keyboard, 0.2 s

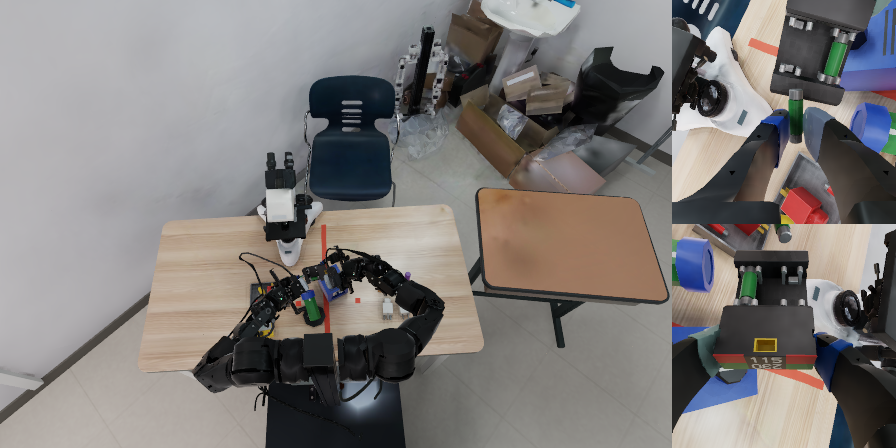R -60 1206 523, -76 61 22, -30 -63 71, 54. L -144 1205 495, 44 53 72, 50 53 -69, 9. Camera 1380, -2 86 50, 100 2 0

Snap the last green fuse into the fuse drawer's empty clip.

R> x41 L> d14 r13 s1 i3 e7 j1 x9
